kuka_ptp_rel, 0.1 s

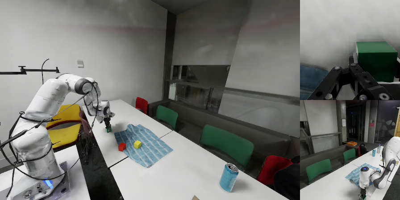R joints 13 34 20 -121 -23 152 51, 466 322 29, 0 0 -100, 0 100 0, 50. Camera 158 -706 708, 64 70 -31, 74 -67 3

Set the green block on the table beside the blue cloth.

PTP_REL {A1 0.11, A2 0.19, A3 -0.13, A4 0.06, A5 -0.13, A6 0.14, A7 0.11}
GRIP(87.6)
